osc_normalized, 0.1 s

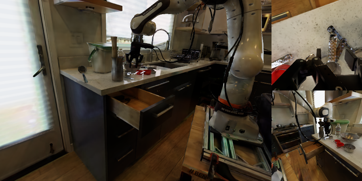R 625 -118 88, 5 7 -100, 56 83 8, 44. Camera 135 741 267, 44 -83 -35, -87 -49 6

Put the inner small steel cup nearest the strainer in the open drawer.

[0.000, 0.000, 0.000, 0.000, 0.000, 0.000, 0.01]
